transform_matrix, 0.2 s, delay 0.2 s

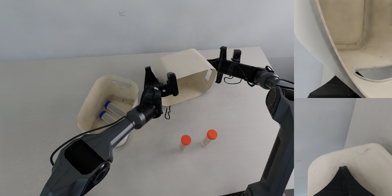R 557 -357 113, 72 62 -31, -37 -4 -93, 0. L 497 -107 109, 82 -17 -55, -57 -12 -81, 0. Camera 46 -1 733, 51 -9 -85, -18 -98 0
right matrix: 0.586 -0.372 0.720 0.557 -0.784 -0.035 0.620 -0.357 -0.205 -0.928 -0.312 0.113; gripper: 0.000
left matrix: -0.069 -0.573 0.817 0.497 -0.979 -0.121 -0.167 -0.107 0.194 -0.811 -0.552 0.109; gripper: 0.000

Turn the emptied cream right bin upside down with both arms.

right matrix: 0.591 -0.442 0.675 0.519 -0.777 -0.084 0.624 -0.362 -0.219 -0.893 -0.393 0.098
left matrix: -0.136 -0.572 0.809 0.461 -0.965 -0.110 -0.240 -0.128 0.226 -0.813 -0.536 0.104
